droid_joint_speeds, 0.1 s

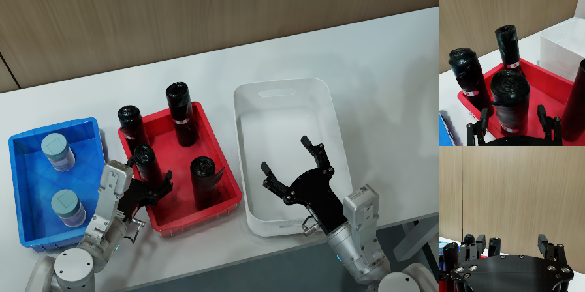R joints 0 21 -12 -103 17 3 5, 553 -143 268, 92 37 10, 36 -93 9, 71. L joints -35 18 43 -57 -34 5 -14, 655 84 101, 79 -53 -31, -56 -83 0, 71. Camera 193 42 1055, 45 -9 -89, -20 -98 0

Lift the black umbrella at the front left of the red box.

[0.00, 0.00, 0.00, 0.00, 0.00, 0.00, 0.00, 0.00, -0.04, -0.05, 0.00, 0.10, 0.00, -0.03, -0.02, 0.05]
